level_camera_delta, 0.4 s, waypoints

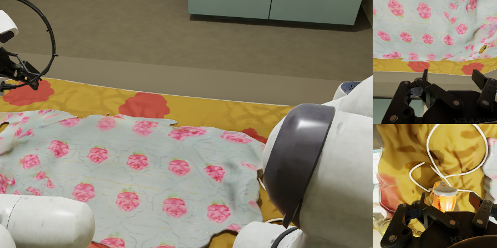R 367 738 595, 11 99 8, -94 8 32, 88. L -416 517 745, 9 89 45, -99 2 15, 88. Camera 916, 0 65 76, 100 0 0

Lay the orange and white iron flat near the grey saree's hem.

R504533499500500501481 L500500500501500500500
